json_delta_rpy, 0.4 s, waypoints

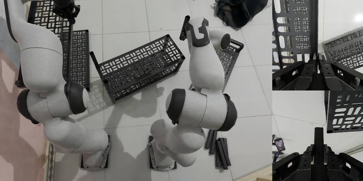R 643 -340 338, 67 31 -67, -41 91 2, 21. L 561 279 531, -1 0 -100, 9 -100 0, 4. Camera -50 -39 1190, 35 0 -94, 1 -100 1

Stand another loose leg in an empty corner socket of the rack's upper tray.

{"right": {"position": {"x": 48.8, "y": 69.6, "z": -0.4}, "rotation": {"roll": 1.8, "pitch": -6.6, "yaw": 3.0}, "grip": 0.00}, "left": {"position": {"x": 0.1, "y": 0.0, "z": 0.0}, "grip": 0.00}}
